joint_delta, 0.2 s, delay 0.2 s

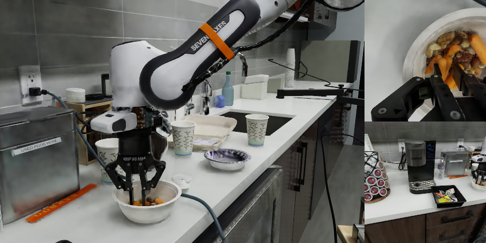R joints -38 26 35 -112 -19 131 -93, 603 -53 37, -3 1 -100, -99 -17 3, 23. Camera 380 620 372, 17 -96 -21, -98 -18 0

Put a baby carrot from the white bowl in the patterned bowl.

R502513499501478523525477
